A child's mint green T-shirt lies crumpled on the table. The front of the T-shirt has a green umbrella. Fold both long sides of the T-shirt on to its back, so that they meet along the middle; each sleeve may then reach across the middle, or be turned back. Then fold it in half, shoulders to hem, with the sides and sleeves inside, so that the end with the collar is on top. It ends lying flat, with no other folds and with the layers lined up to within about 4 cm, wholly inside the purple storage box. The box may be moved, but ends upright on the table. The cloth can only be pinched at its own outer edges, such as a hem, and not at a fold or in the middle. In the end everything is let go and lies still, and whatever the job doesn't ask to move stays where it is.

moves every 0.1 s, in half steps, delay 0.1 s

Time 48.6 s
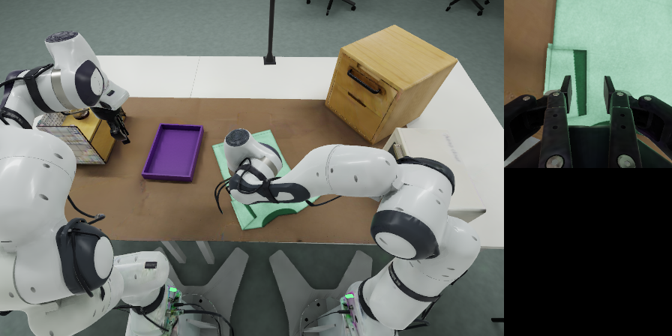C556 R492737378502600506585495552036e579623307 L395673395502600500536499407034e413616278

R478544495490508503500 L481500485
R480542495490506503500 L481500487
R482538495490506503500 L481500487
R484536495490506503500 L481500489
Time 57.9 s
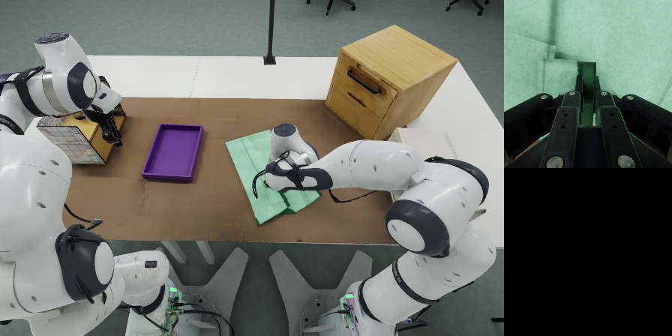C556 R526748388501600500587499550012e588620306 L391672392500600500535500406034e414616275

R496482504500500502522
R496474504502502504511
R494472504
R496472504
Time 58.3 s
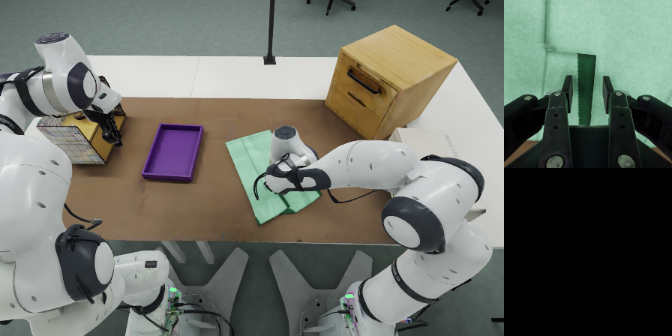C556 R527750388502600500587499550034e588621308 L391672392500600500535500406034e414616275

R496472502
R496476500
R498482496
R498492492
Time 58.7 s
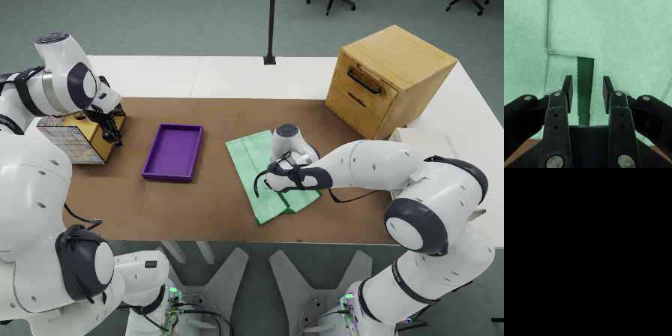C556 R526747389500600501587500549034e589620306 L391672392500600500535500406034e414616275

R502500492
R504478492
R504454496
R502430498
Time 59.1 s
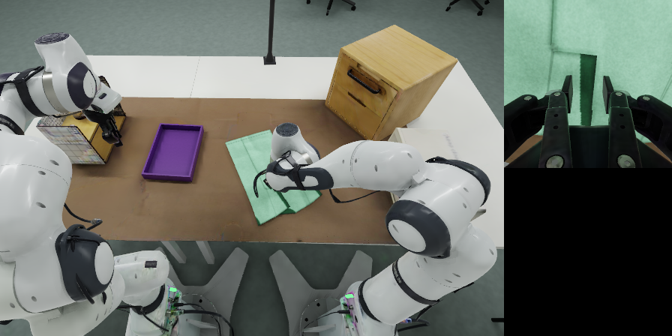C556 R526745388500600501587500549034e589620305 L391672392500600500535500406034e414616275

R500416500
R500436500
R500464500
R500488502
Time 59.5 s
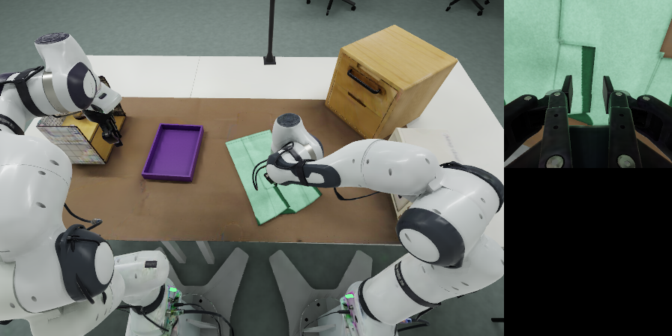C556 R526734388499600501587500549034e592618301 L391672392500600500535500406034e414616275

hold
R500506504
R500506504
R498506504
R498506504
R498506504
R498504504
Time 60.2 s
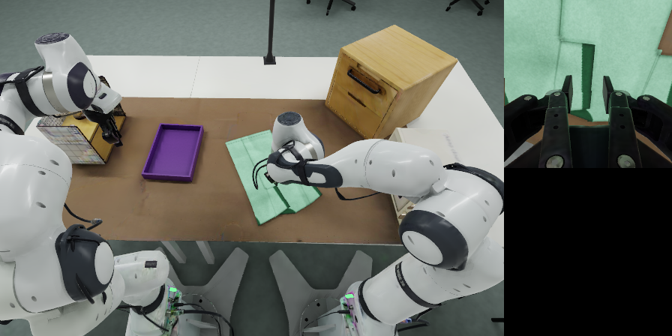C556 R527734388500600500587500549034e593618300 L391672392500600500535500406034e414616275

R498502506
R498500506
R500500504
hold
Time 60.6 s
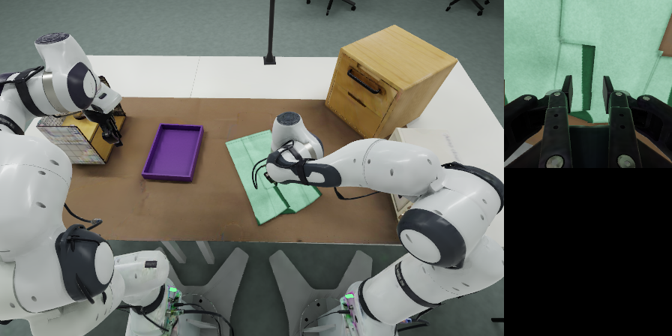C556 R526734388500600500587500549034e592618301 L391672392500600500535500406034e414616275

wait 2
R529502512
R555506521
R580510529
R567510520
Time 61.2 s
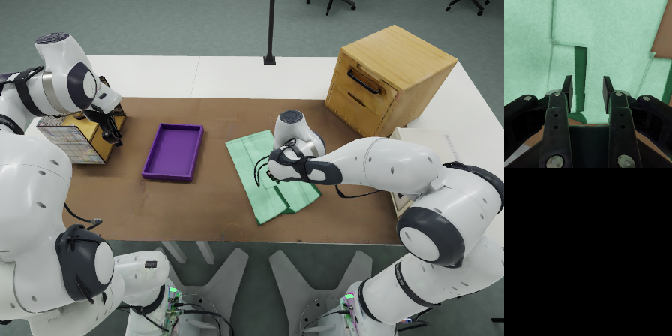C556 R530734391500600500587500549034e593618301 L391672392500600500535500406034e414616275

R571510518
R573510516
R583512519
R565508512
